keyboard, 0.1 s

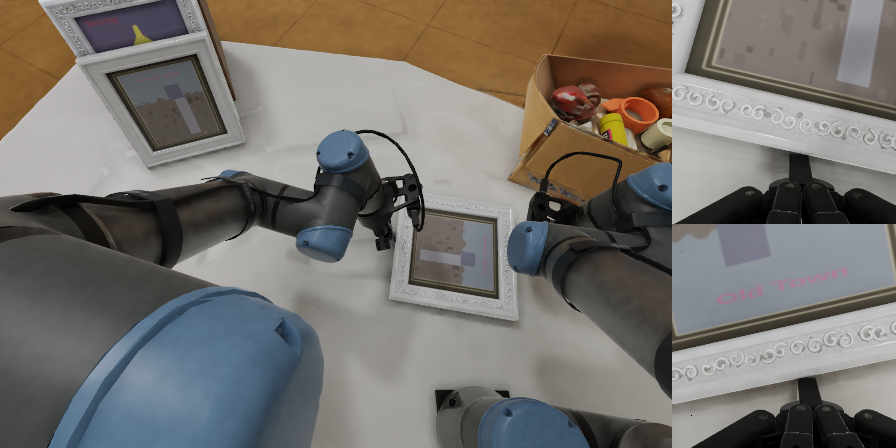R 394 708 250, -16 99 3, 38 4 93, 0. L 112 713 302, 36 93 -7, 2 -8 -100, 0. Camera 745, -1 91 43, 100 1 0

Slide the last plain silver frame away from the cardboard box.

R> a10 w14 q3 L> a11 q3 x1
